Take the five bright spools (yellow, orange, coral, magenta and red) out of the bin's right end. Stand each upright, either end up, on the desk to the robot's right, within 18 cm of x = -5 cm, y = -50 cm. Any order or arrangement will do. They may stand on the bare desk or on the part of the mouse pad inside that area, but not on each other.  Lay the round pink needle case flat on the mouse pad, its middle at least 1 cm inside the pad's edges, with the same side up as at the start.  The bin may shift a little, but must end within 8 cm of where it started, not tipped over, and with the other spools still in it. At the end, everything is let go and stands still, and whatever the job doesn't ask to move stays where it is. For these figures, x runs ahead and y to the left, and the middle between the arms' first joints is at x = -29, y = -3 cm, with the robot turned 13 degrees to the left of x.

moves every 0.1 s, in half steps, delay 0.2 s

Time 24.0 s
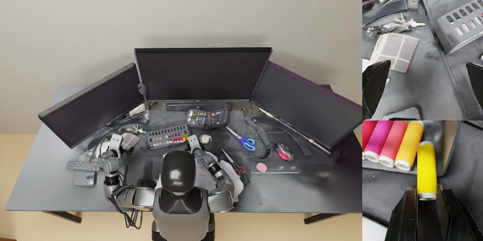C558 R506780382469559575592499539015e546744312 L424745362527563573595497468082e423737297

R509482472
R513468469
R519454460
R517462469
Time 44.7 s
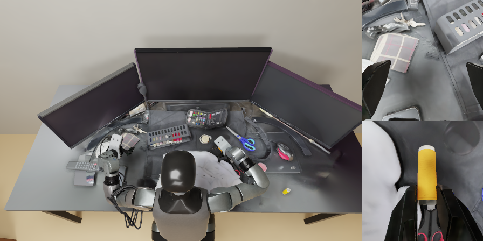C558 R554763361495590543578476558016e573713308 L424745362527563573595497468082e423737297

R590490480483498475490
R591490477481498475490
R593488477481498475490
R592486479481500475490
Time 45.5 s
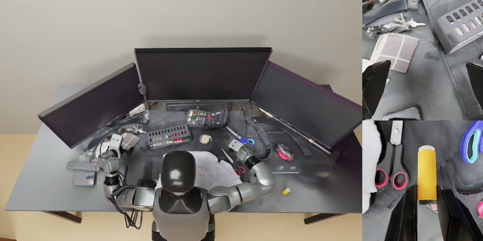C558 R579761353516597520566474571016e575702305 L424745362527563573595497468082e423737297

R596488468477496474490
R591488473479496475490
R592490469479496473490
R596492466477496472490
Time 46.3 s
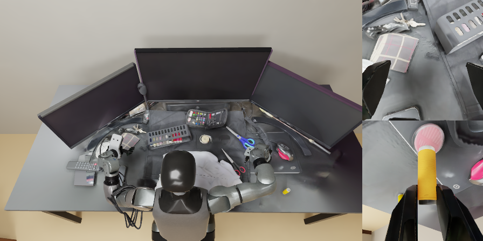C558 R602761343537593498552481583015e575702304 L424745362527563573595497468082e423737297

R577504464477496474490
R582508461475496472490
R573508464479498475490
R574506462479498475490
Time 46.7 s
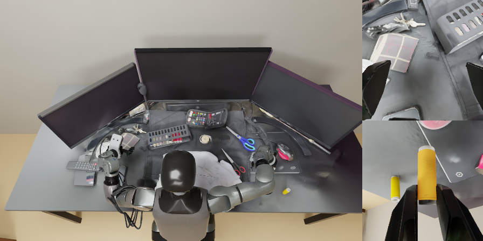C558 R613765338549586486543489589015e574705306 L424745362527563573595497468082e423737297

R571506465479496475490
R569508465479496475490
R557496469486500480490
R550496473491502481490
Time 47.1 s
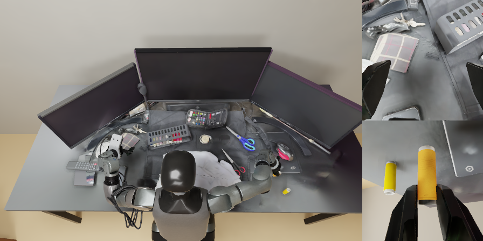C558 R621769334558579479537497593015e573710308 L424745362527563573595497468082e423737297

R544500476491502483490
R540502476491502485490
R538494477494504487490
R533492480498506488490
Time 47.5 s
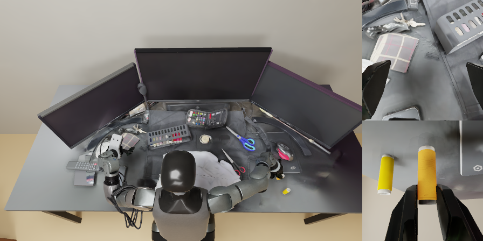C558 R625772332562575477535500594015e572715310 L424745362527563573595497468082e423737297

R527496483498506490490
R524496486498506490490
R524498486500506490490
R523494484500506490490
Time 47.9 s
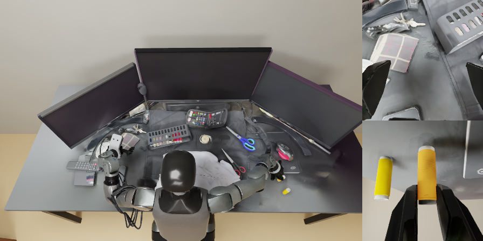C558 R626775332563574476535501594015e570718311 L424745362527563573595497468082e423737297

R523490484500506490490
R522484486501506492490
R521484484499506492490
R519484484499506492490
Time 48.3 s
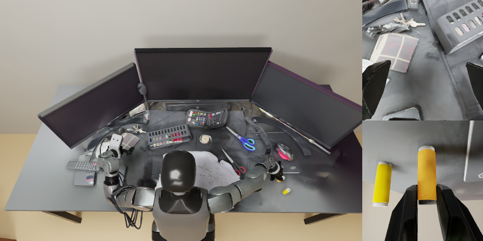C558 R626776332564573476535500594015e569720312 L424745362527563573595497468082e423737297

R521484484499506492490
R520484486499506492490
R518484487499504494490
R511490492
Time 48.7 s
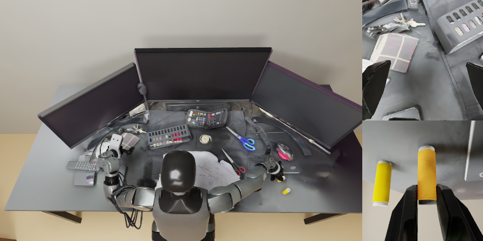C558 R627776331564572475536500593015e569720312 L424745362527563573595497468082e423737297

R506494497
R504498499
hold
hold
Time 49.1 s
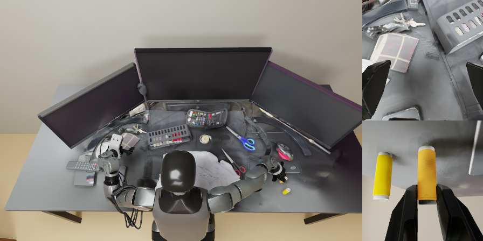C558 R629775330565571474537500593015e570720312 L424745362527563573595497468082e423737297

hold
hold
R498504502
R498508500
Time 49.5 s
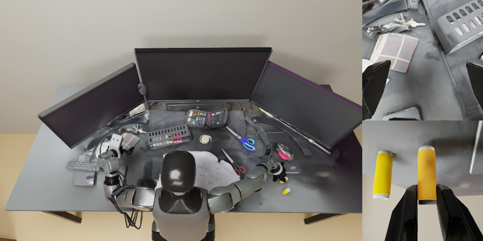C558 R629775330565571474537500593015e569720312 L424745362527563573595497468082e423737297

R500510500
R502510498
R502508498
R503504495
R499504496500502500519
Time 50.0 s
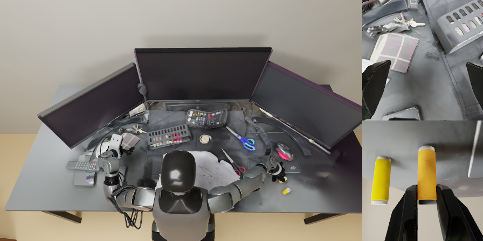C558 R629776330565571475536500593015e568722313 L424745362527563573595497468082e423737297

R500502498500502500519
R500502498500502500515
hold
hold
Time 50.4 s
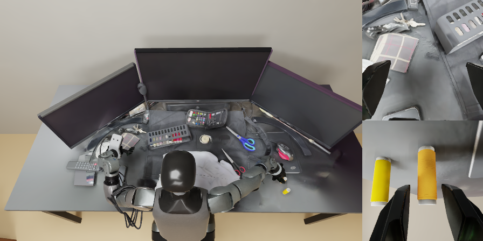C558 R629776330565571474537500593032e568723313 L424745362527563573595497468082e423737297

hold
hold
R489496504
R481492508502500502500
R455482520508502511500
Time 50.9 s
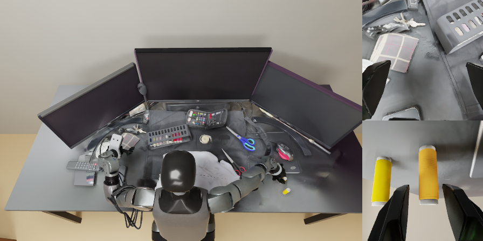C558 R629776330565571474537499593032e568721313 L424745362527563573595497468082e423737297

R436478530515506518500
R444482526513506516500
R438486528518508521500
R432480531523510524500
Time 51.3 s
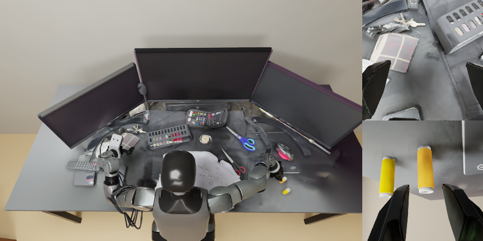C558 R622772333560576477539497592032e572714310 L424745362527563573595497468082e423737297

R442478529522508522500
R433482535523508526500
R428478538528510530500
R443480531523508524500
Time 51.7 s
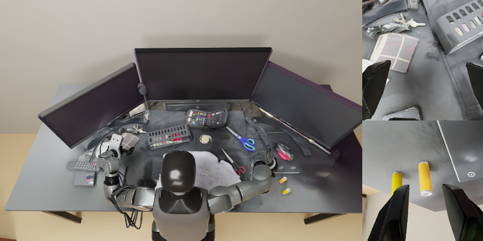C558 R612769336550585482545493589032e574708307 L424745362527563573595497468082e423737297

R439482531525508526492
R430480537527508528492
R443480533524508522494
R435484534526506522500
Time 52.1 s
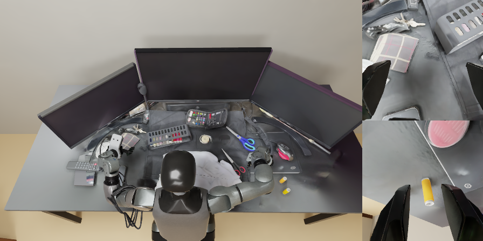C558 R603766340535593491552489584026e575705305 L424745362527563573595497468082e423737297

R428484538529508523500
R437484532526506522500
R431488533526506522500
R425488534528506521500
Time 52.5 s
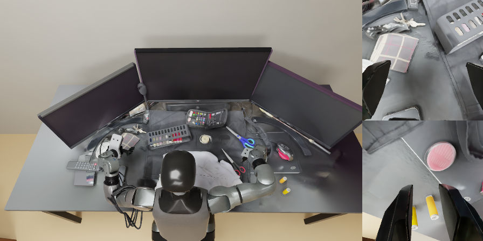C558 R592764344524597502558484580025e575702303 L424745362527563573595497468082e423737297

R423490534528506521500
R421490535528506519500
R417492535528508519500
R415492536526506520500e501524506
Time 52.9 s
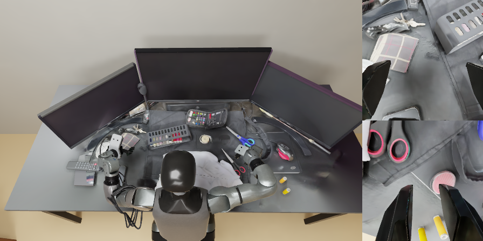C558 R582764348514598514564480574025e575702303 L424745362527563573595497468082e423737297

R411494536524506522500e499532508
R411486545528506521500
R415480546528506521500
R416484540526508522500
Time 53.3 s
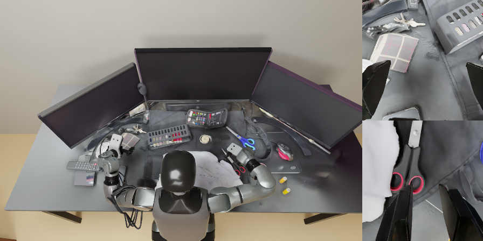C558 R568765353504597526570479568025e575706304 L424745362527563573595497468082e423737297

R416484540525508524500
R418484539525508524500
R422482541525508524500
R420480541525508524500
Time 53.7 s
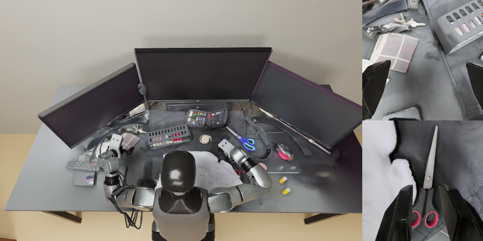C558 R554765358494593537576481562025e573714307 L424745362527563573595497468082e423737297

R422478541523508524500
R424480538523510524500
R424482538523514524500e475534519
R427482536522514522500e477526518
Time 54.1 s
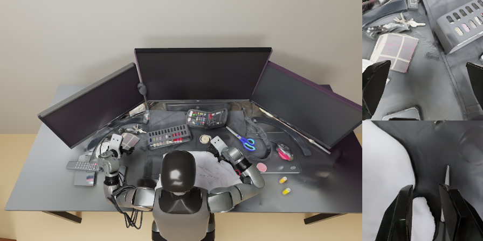C558 R541765364484587547582485555025e569722311 L424745362527563573595497468082e423737297

R423482536520514523500
R413486534521512525500
R419486535522514522500
R423486534524518520500
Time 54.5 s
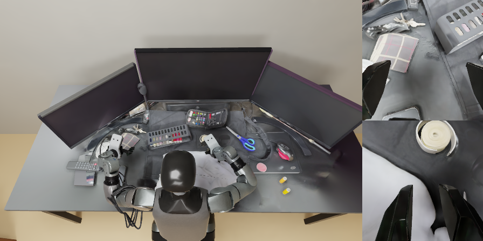C558 R528765369479580557588490547025e563729314 L424745362527563573595497468082e423737297

R421492533524520518500
R424494530521520516500
R427498525521524514500
R433502522521524513500
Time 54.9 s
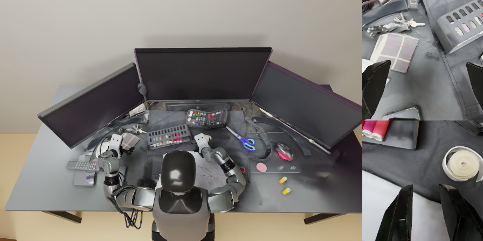C558 R514767373477571566593495537025e554737315 L424745362527563573595497468082e423737297

R438502517520522511500
R456496516518516507500
R461496511514514508500
R465496508511510506500
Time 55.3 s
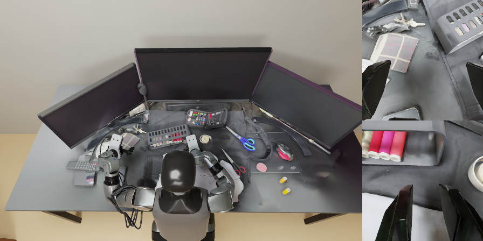C558 R504770376483565574597497524025e544743315 L424745362527563573595497468082e423737297

R467496506510510508500
R473494507509508506500
R474492505509506506500
R474490505509504506500
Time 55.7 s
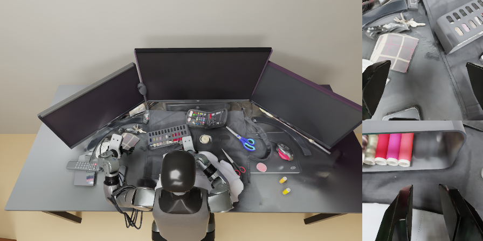C558 R500772376487563577598498518025e540745314 L424745362527563573595497468082e423737297

R474488505509504506500
R474488505507504507500
R476488502507504507500
R480486504507502507500
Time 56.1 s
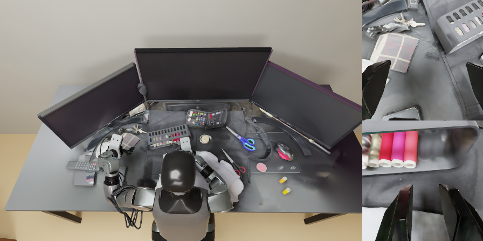C558 R498774377490561579599497515025e537746313 L424745362527563573595497468082e423737297

R484482503507500507500
R488482502505500507500
R486482503505498507500
R486480503505498507500
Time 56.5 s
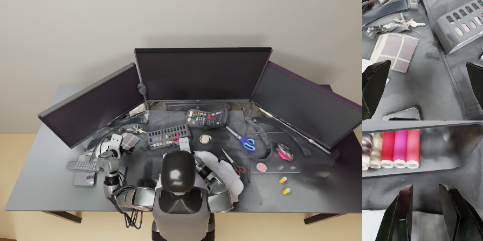C558 R497774377491560579599497513025e536746313 L424745362527563573595497468082e423737297

R486480503505498507500
R488482502503498506500
R494490501
R496494501
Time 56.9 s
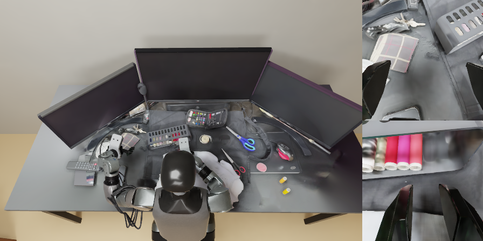C558 R496773377489559580599499514025e536746313 L424745362527563573595497468082e423737297

R496496501
hold
hold
hold
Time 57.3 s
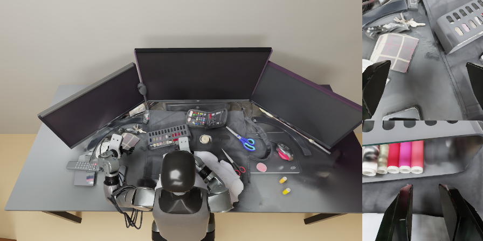C558 R496772377489558581599499514025e534745314 L424745362527563573595497468082e423737297

hold
R493508528500502500500
R486514557500504500500
R489520563500506500500
R503526548500506498500
R506528531
R508524523
